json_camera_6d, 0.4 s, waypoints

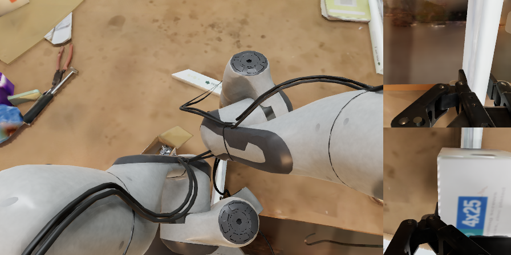R 111 17 815, 1 41 91, -99 -14 7, 80. L 67 268 764, -3 33 94, -99 -17 3, 28. Camera 851, 0 -43 -90
{"right": {"position": [0.111, 0.017, 0.815], "rotation": [-0.155, 0.902, -0.404, -0.988, -0.137, 0.072], "gripper": 0.080}, "left": {"position": [0.067, 0.268, 0.764], "rotation": [-0.166, 0.929, -0.331, -0.986, -0.168, 0.025], "gripper": 0.028}}

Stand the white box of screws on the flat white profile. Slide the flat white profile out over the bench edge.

{"right": {"position": [0.110, 0.007, 0.806], "rotation": [-0.157, 0.900, -0.405, -0.988, -0.140, 0.073], "gripper": 0.088}, "left": {"position": [0.067, 0.269, 0.766], "rotation": [-0.155, 0.930, -0.333, -0.987, -0.156, 0.024], "gripper": 0.056}}
